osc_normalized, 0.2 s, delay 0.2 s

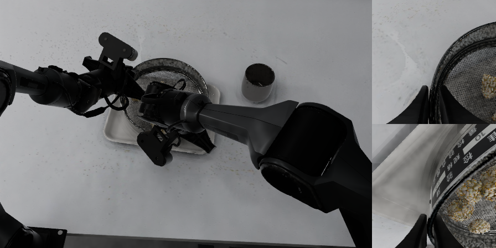R 291 9 51, 39 -25 -89, 70 70 11, 6. L 408 165 73, 73 -28 -62, -45 -89 -13, 10. Camera -97 -5 726, 50 4 -87, 9 -100 0

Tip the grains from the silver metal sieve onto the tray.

[-0.026, 0.079, 0.025, 0.180, 0.012, -0.079, 1.00, 0.022, -0.004, 0.112, 0.176, 0.017, -0.084, 1.00]
